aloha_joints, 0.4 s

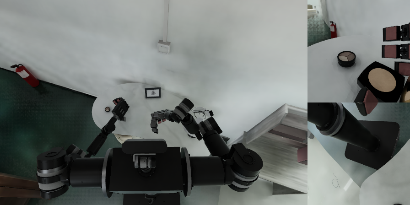R joints 157 -103 -120 -96 22 124 35, 306 -65 369, -22 78 -59, 24 -54 -80, 117, tips -36 85 167, 68 209 225, 64 237 201, 66 254 167. L joints 54 82 131 51 94 -1 115, 634 315 44, 25 -23 -94, -96 -22 -20, 57, tips -27 -97 157, -5 -168 177, -31 -177 144, -31 -193 115. Camera -117 -38 1552, 48 0 -88, -1 -100 -1
[0.934, 1.438, 2.282, 0.887, 1.634, -0.014, 2.011, 0.46, -0.027, -0.097, 0.157, -0.005, -0.168, 0.177, -0.031, -0.177, 0.144, -0.031, -0.193, 0.115, 2.734, -1.795, -2.089, -1.668, 0.388, 2.173, 0.616, 1.00, -0.036, 0.085, 0.167, 0.068, 0.209, 0.225, 0.064, 0.237, 0.201, 0.066, 0.254, 0.167]

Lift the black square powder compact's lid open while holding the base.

[0.781, 1.369, 2.682, 0.825, 1.424, -0.210, 1.854, 0.46, -0.026, -0.098, 0.156, -0.005, -0.168, 0.177, -0.031, -0.177, 0.144, -0.031, -0.193, 0.115, 2.734, -1.795, -2.089, -1.668, 0.388, 2.173, 0.616, 1.00, -0.035, 0.085, 0.168, 0.068, 0.209, 0.225, 0.064, 0.237, 0.201, 0.067, 0.255, 0.167]
